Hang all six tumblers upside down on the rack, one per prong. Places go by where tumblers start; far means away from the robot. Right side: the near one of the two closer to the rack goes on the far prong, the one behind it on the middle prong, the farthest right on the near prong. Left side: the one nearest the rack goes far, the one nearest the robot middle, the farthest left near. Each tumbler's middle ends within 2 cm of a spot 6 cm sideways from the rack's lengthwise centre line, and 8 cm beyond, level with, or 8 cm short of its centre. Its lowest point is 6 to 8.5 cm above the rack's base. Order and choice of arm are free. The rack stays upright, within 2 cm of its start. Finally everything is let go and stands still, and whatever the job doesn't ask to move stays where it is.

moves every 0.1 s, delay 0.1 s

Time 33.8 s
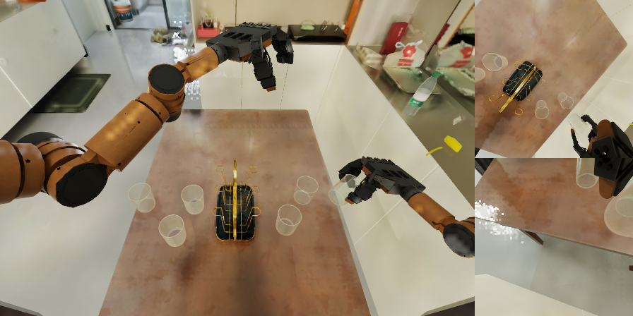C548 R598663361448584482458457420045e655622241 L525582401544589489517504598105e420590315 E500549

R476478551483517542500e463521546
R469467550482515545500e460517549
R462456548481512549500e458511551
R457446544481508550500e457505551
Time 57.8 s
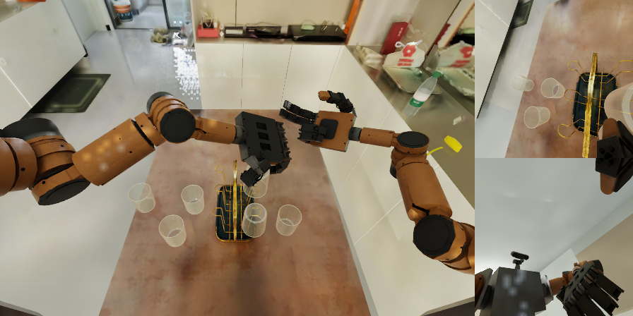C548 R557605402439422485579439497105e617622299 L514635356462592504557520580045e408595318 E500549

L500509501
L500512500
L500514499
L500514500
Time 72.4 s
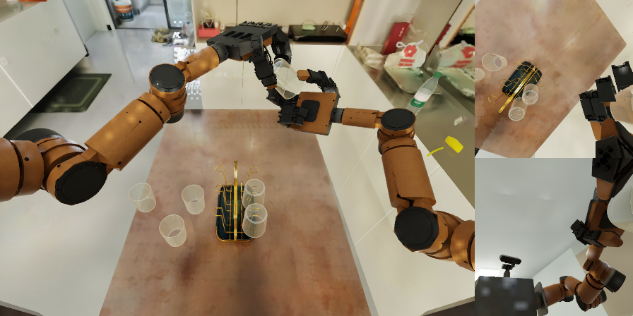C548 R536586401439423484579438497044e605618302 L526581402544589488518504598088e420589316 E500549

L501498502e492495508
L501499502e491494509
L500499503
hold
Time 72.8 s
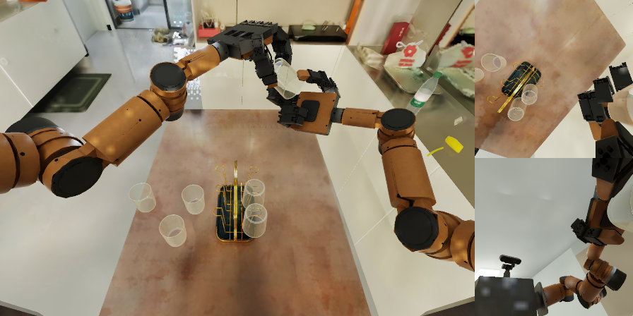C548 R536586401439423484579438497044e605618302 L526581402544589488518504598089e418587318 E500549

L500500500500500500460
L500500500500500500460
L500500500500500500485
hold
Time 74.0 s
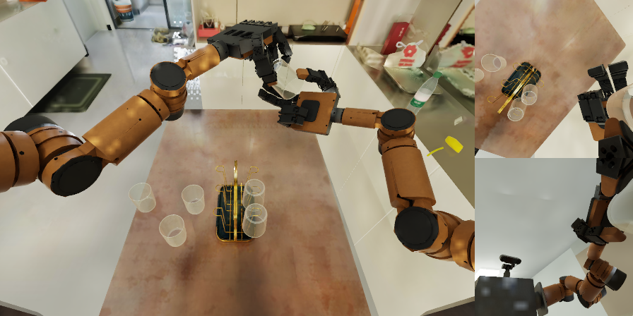C548 R536586401439423484579438497102e605618302 L526581403544589488517504598045e418586318 E500549

hold
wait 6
R512514501e508503499
R541541503499499500500e524509495
R563557504499500500500e535511493
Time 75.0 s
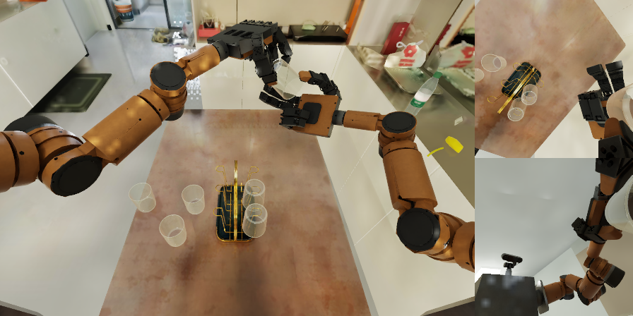C548 R541591401439423483579438497106e608619301 L526581403544589488517504598045e418586319 E500549

R555545503e529508492
R524519501e513503496
R504503501
hold
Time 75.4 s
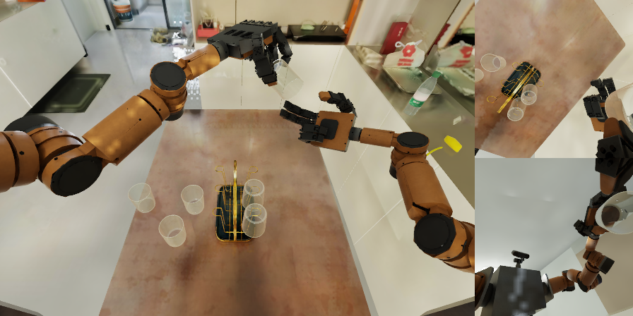C548 R558605402439423484579438497106e617622299 L526581403544589488517504598044e418586318 E500549

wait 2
L502508496501502503500e501500499
L506528486503506513500e502498500
L507552474505512523500e502496501
L500568468507517530500e501495501
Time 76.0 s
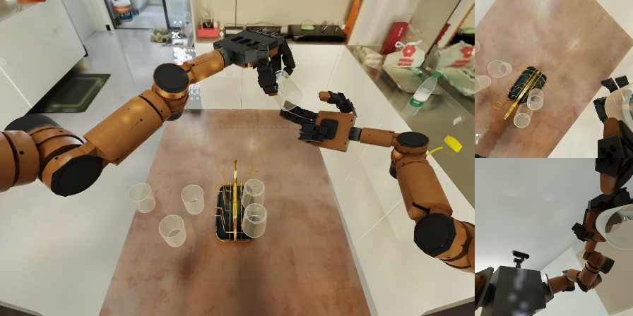C548 R558605402439423484579438497106e617622299 L528590398530595489524504597044e418586318 E500549

L490576464507519533500e501494502
L479576467507520533500e501495501
L472566472505519531500e502494501
L472549479503514524500e501495501
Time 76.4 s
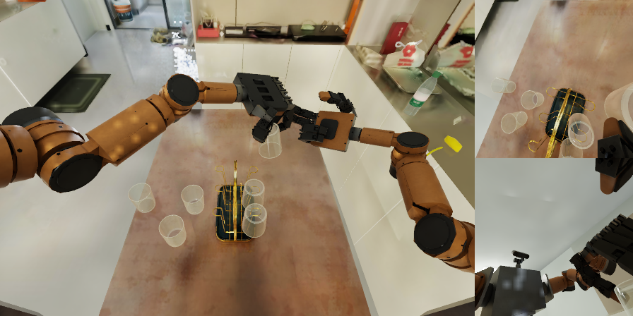C548 R558605402439423484579438497106e617622299 L521623383477597498549513586044e418584319 E500549

L481528489502508514500e499498501
L493509497501503505500e499499501
hold
hold
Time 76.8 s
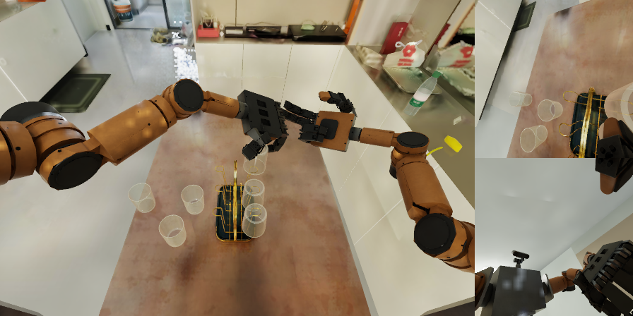C548 R558605402439423484579438497106e617622299 L515634378460592504555521581044e419582319 E500549

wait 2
L499504500
L499508499501501499500
L499511499
L499514500
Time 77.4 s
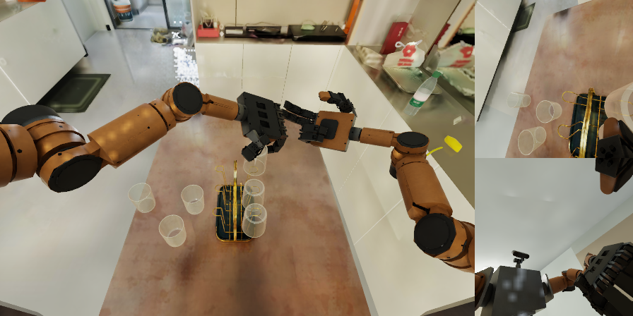C548 R558605402439423484579438497106e617622299 L515636378461592505556519581044e418584319 E500549

L500514500
L500514499
L500514499
L500514499
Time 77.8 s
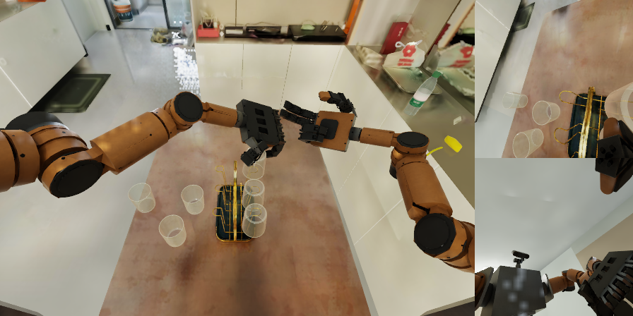C548 R558605402439423484579438497106e617622299 L514642379461592505556519581044e419586317 E500549

L500513499
L500508499
L499509499
L499513500
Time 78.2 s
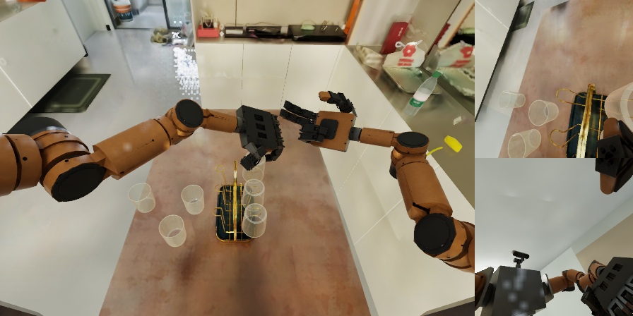C548 R558605402439423484579438497106e617622299 L514647378461592505556519581044e419588316 E500549

L499514499
L498513498
L498513499
L499514500
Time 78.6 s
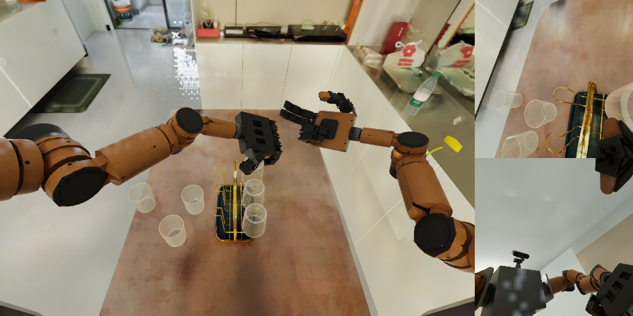C548 R558605402439423484579438497106e617622299 L513652378461592505556519581044e420590314 E500549

L499514499
L499509498
L500506499
L500507500e502496501
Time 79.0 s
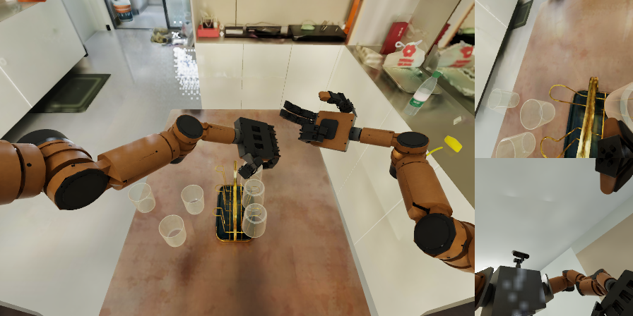C548 R558605402439423484579438497106e617622299 L513657378460592505556519581044e421590313 E500549

L500505499499500500540
L499501500500500501540
L500500500500500500517
L500500500500500500505
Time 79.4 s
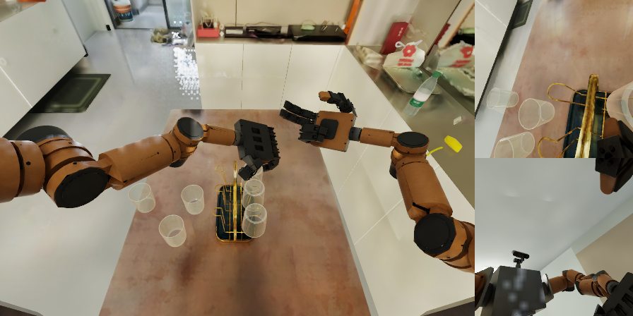C548 R558605402439423484579438497106e617622299 L513659378460592505556520581083e421589314 E500549

hold
hold
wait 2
L500494500
L500488500
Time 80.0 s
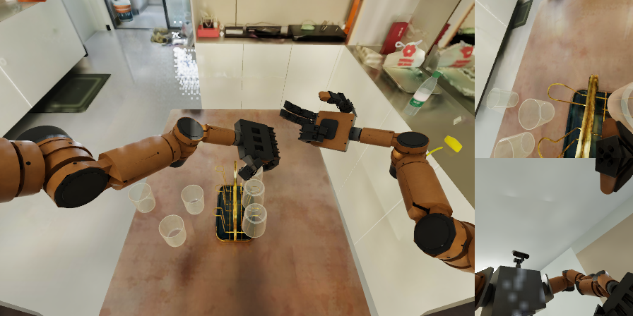C548 R558605402439423484579438497106e617622299 L513658378460592504555520581086e421589314 E500549

L500487501
L500487501
L499492501
L499492501501500500519
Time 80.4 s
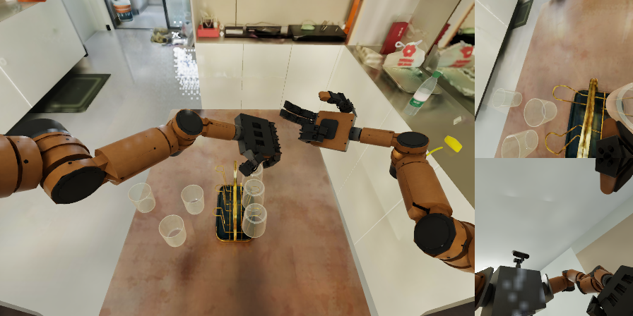C548 R558605402439423484579438497106e617622299 L513653378460592504555520581086e419589316 E500549

L500488500500500500519
L500487501500500500505
L500486501
L499492500
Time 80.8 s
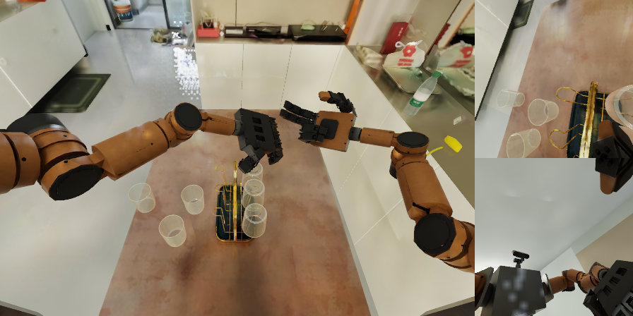C548 R558605402439423484579438497106e617622299 L513648378461592504555520581105e417588317 E500549

L499498501
hold
hold
hold
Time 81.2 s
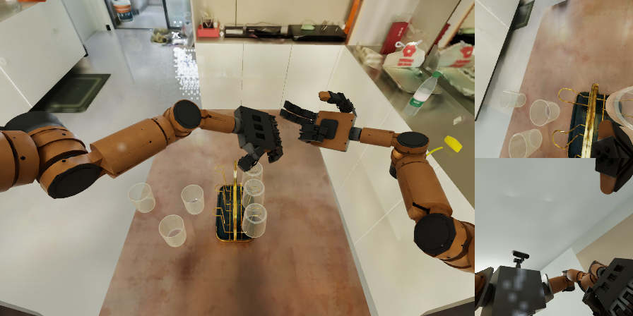C548 R558605402439423484579438497106e617622299 L513647378460592504555520581105e416588318 E500549

hold
L500499502501500500500e499500500
L497498509503498499500e496501502
L493496518505496498500e490503505
L489494525508495498500e486504506
L487492529509494497500e481505508
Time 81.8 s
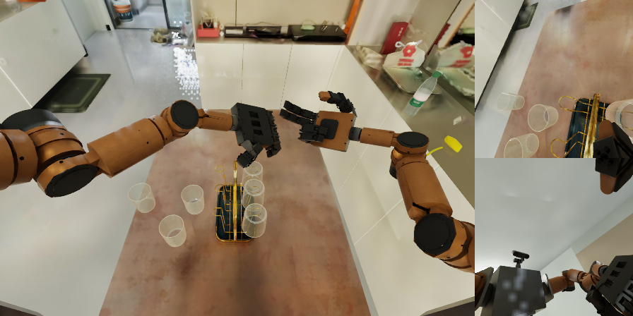C548 R558605402439423484579438497106e617622299 L511645384462592509552513584105e413589319 E500549

L485491529510493496500e477505509
L483490527511493495500e471506510
L481491524511495494500e466506510
L479494517510496493500e463505510
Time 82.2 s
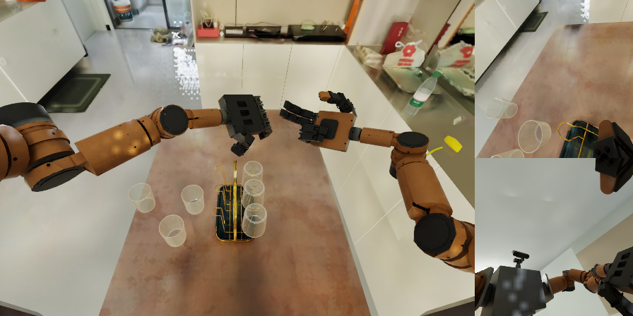C548 R558605402439423484579438497106e617622299 L504640396468593520543496590105e402591323 E500549

L476498508509496492500e458504510
L473504499507498492500e455501509
L469510491504499493500e455499507
L465516483501499493500e453497505
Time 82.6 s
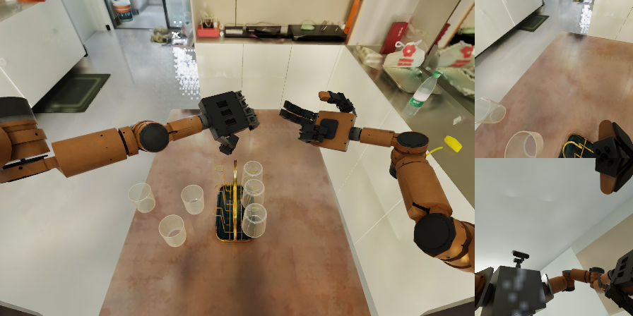C548 R558605402439423484579438497106e617622299 L494639398480593529536479591105e384592327 E500549

L459522477499499492500e452494503
L452527472496498493500e452490502
L444530469493497495500e454487500
L439531467491495495500e455485498
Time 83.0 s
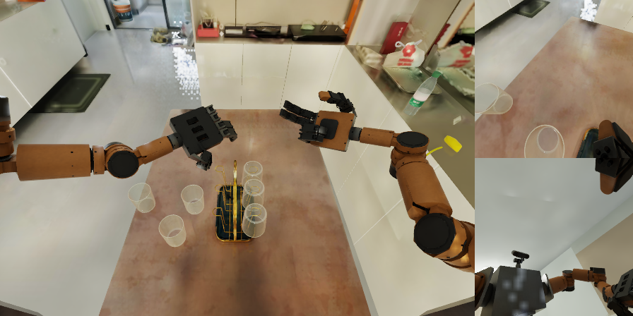C548 R558605402439423484579438497106e617622299 L475648387491596525531479593105e363589328 E500549

L434531467490493496500e458484496
L431528468489492497500e461482495
L429524470489491498500e464481494
L430521473489490498500e468481493
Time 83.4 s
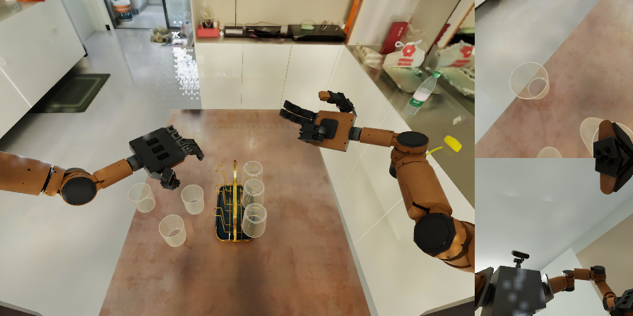C548 R558605402439423484579438497106e617622300 L447660373497600509519492598105e346581326 E500549

L433517475491489499500e473482493
L439512478492489500500e478484493
L447509480493490501500e482485494
L457506485495492501500e486488495
